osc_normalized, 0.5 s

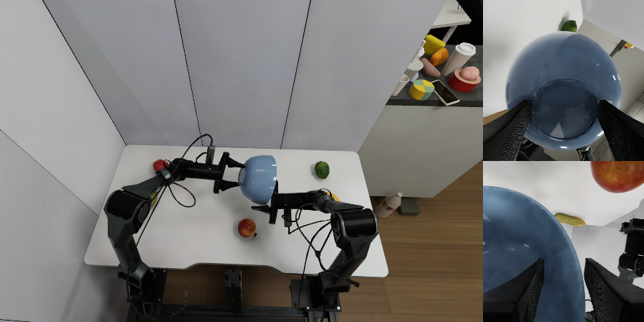R 274 -70 180, 13 91 -39, -99 8 -13, 41. L 357 -2 234, 16 -90 -39, 54 -25 80, 73. Camera -170 -36 1091, 57 3 -82, 4 -100 0

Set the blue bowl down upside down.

[-0.009, -0.231, 0.013, -0.015, -0.014, 0.016, 0.16, -0.007, -0.005, -0.003, 0.000, 0.000, 0.000, -0.21]
